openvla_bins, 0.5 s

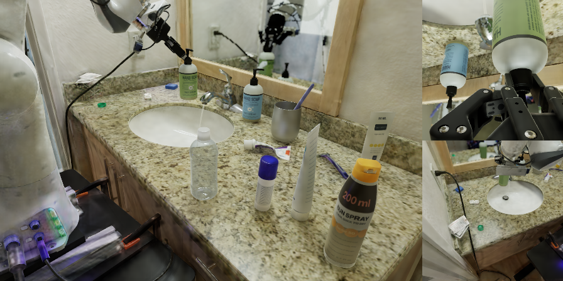R -85 -291 1027, 67 57 48, -25 -43 87, 26. Camera 400, 1 -89 -45

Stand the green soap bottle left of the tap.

151 106 175 129 87 106 0
